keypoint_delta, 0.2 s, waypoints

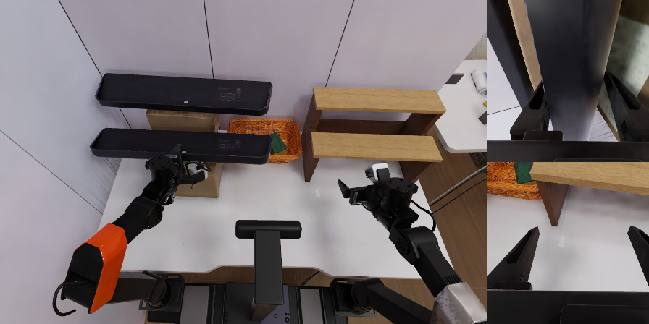R 332 682 383, -13 48 87, 99 1 15, 92. L -207 685 484, 4 34 94, -2 94 -34, 53. Camera 901, 0 84 55, 100 1 0

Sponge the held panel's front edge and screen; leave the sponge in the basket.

R501497496495496501504496502 L500495500501534490501460513
